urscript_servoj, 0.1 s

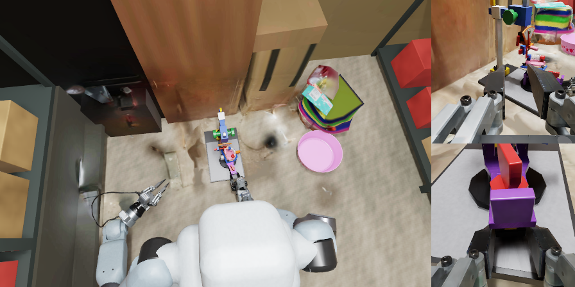R joints -57 64 -45 67 39 27 36, 387 -75 31, 87 21 -45, 23 -97 -1, 30. L joints -79 53 139 -87 -38 -31 56, 315 263 285, 66 -74 -11, -75 -67 0, 22. Camera 51 38 1493, 34 -2 -94, -11 -99 -1
servoj([-0.9971, 1.1222, -0.7807, 1.1624, 0.6784, 0.4658, 0.6357]) # right
rq_move(180) # right
servoj([-1.3798, 0.9196, 2.4335, -1.5245, -0.6567, -0.5474, 0.9785]) # left
rq_move(199) # left

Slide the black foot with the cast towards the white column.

servoj([-1.0046, 1.1403, -0.7783, 1.1593, 0.6748, 0.4531, 0.6659]) # right
rq_move(216) # right
rq_move(197) # left
